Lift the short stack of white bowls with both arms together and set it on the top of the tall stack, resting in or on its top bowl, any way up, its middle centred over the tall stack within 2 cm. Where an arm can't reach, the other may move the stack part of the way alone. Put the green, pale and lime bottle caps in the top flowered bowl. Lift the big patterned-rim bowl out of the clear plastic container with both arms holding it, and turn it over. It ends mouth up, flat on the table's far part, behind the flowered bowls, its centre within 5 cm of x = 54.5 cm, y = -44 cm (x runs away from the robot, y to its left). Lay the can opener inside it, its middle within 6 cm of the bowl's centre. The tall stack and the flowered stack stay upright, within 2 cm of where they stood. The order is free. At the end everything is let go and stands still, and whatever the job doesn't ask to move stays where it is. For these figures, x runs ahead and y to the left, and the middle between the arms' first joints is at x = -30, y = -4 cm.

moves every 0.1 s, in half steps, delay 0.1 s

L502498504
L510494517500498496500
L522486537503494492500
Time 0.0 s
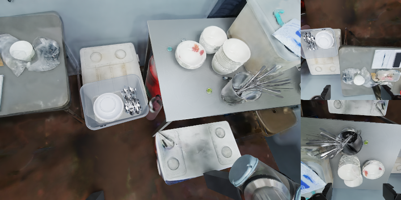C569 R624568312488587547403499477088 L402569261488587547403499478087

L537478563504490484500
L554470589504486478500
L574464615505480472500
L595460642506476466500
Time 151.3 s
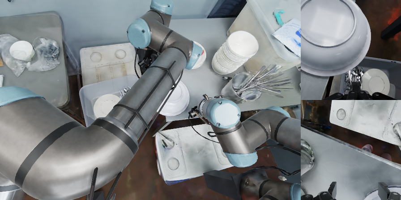C569 R577659308524590537417539459075 L515662344498596472412485455000

L289352460474426481500
L246316433467406474500
L313360445476428481500
L276326416469410474500
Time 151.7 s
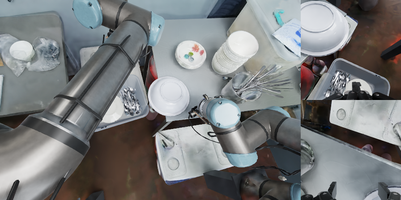C569 R577659308524590537417539459075 L488644339517591463430485430000

L333366431478432479500
L304336403471416475500
L354374423478436479500
L340356403475426475500
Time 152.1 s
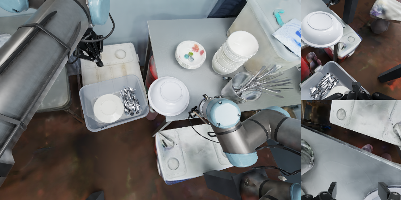C569 R577659308524590537417539459075 L465626330537585462454481413000

L348356400477426475500
L369374409478434477500
L407408431486452484500
L445442455491470489500
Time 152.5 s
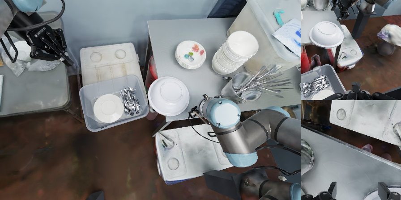C569 R577659308524590537417539459075 L447610319556577468479476405000

L471468475495484493500
L487482486498492498500
L495490493
L498494498
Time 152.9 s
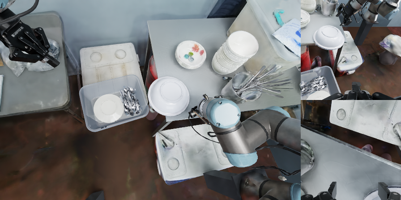C569 R577659308524590537417539459075 L442605315561574471487473404000

L498496498
hold
hold
hold
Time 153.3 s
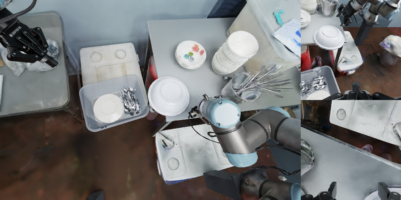C569 R577659308524590537417539459075 L441604315561574472488473404000

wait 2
R491492507502500498500
R469472525502500496500
R432442549505502493500
R391406570507502489500
R354370582510502487500
R324340581514502485500
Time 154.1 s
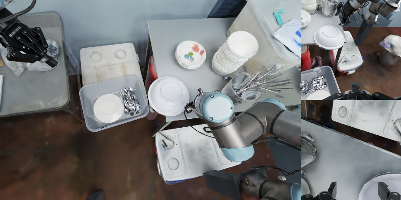C569 R570653313526588539418542460075 L441604315561574472488473404000

R356368560512502487500
R350356547514502487500
R353354532515500490500
R361356522515500490500
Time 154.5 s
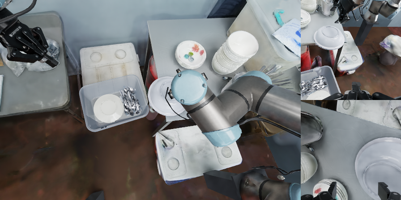C569 R552636321532585543421548463075 L441604315561574472488473404000

R384378513513500491500
R419416505509500495500
R451448503
R474474499
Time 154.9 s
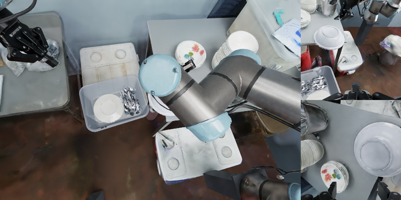C569 R538621324535581547422553466075 L441604315561574472488473404000

R486488500
R492496499
R496498500
hold
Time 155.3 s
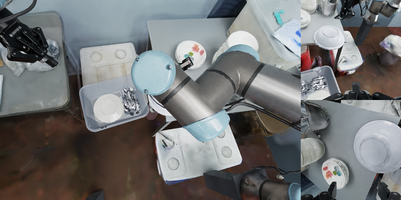C569 R535619324535581548422554467075 L441604315561574472488473404000

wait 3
R500504500
R494514499496504496500
R488530499495508489500
R480550498492516483500
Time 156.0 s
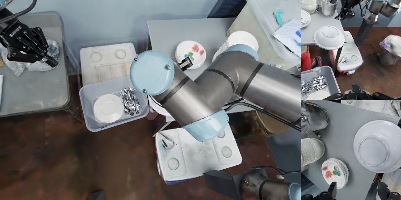C569 R535619324536581547423554467075 L441604315561574472488473404000

R472568495491520475500
R467584492490526467500
R463596488491528459500
R460606483493530453500
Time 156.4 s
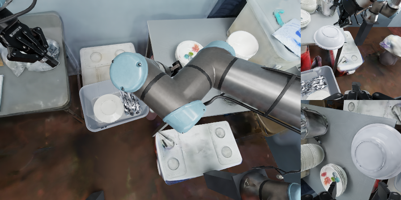C569 R532627323547578541426560470075 L441604315561574472488473404000

R458610477498530447500
R457614473501528442500
R457612469505524438500
R459610467509518437500
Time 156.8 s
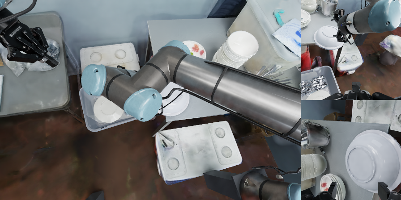C569 R527640321567567532437574478075 L441604315561574472488473404000

R459604467513512437500
R461598467517506440500
R463590468516502443500
R467580470518498450500
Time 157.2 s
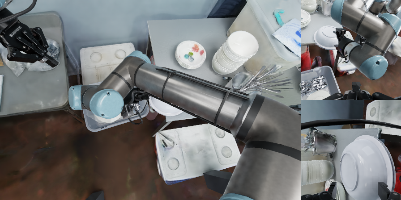C569 R522653317584546530457589485075 L441604315561574472488473404000

R473570475515494457500
R476556479512494465500
R484540484509494475500
R489526491506496485500
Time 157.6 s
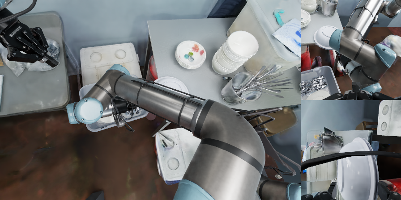C569 R518661314590527533475596491075 L441604315561574472488473404000

R494516495503498490500
R496508498
R498504498
hold
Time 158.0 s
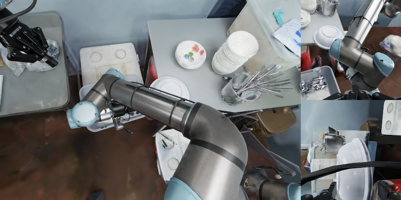C569 R517664313591522535480598492075 L441604315561574472488473404000

hold
hold
hold
hold
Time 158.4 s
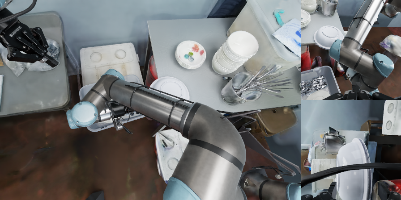C569 R517664312591521535480598492075 L441604315561574472488473404000

hold
R511502505500500502514
R523504509500500500514
R535504514500500500514
R540502519500500500514
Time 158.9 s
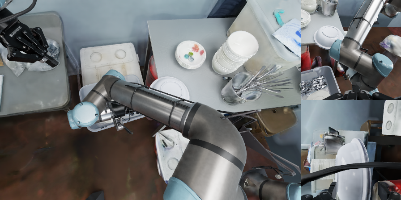C569 R518665313591521535480598492078 L441604315561574472488473404000

R544502519500500500507
R546502519
R542502519
R542502519
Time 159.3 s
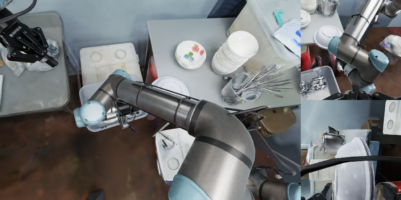C569 R523665315591521535481598492088 L441604315561574472488473404000

R542502519
R544502519
R537500514
R529488511
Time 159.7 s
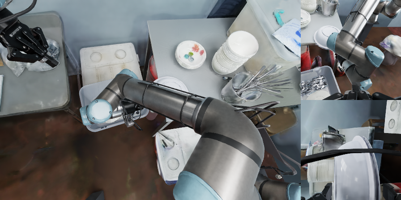C569 R528666317591521535481598492088 L441604315561574472488473404000

R521474508
R513462506502500500495
R507454505502500500495
R504454502502500498495
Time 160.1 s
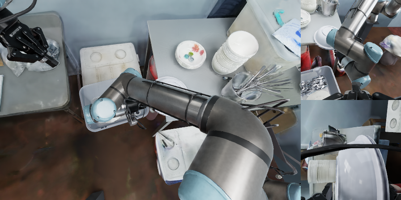C569 R531664318591521535481598492088 L441604315561574472488473404000

R500452502502500498484
R498450502502500498486
R496452502502500498489
R498450502502500498479
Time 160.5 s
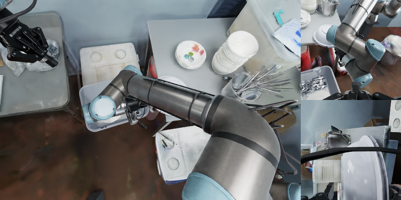C569 R531659318592520535482598493081 L441604315561574472488473404000

R500448502502500496484
R502448502502500496490
R504448502502500496481
R507448505502500496486
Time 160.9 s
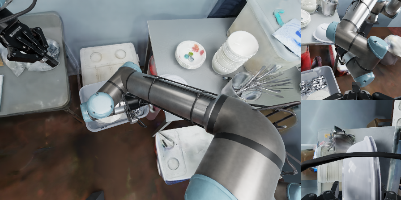C569 R531654318592518535483598493065 L441604315561574472488473404000

R509448505502500496491
R509456505502500498491
R513458508502500498485
R515458508502500498489
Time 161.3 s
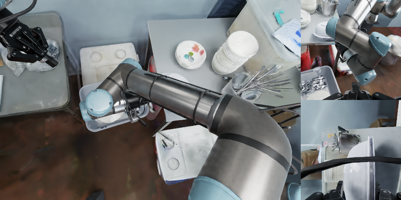C569 R532648318592516535485599494053 L441604315561574472488473404000

R519456508500500498489
R517462508500500498489
R519462508500500496487
R521462508502500496493
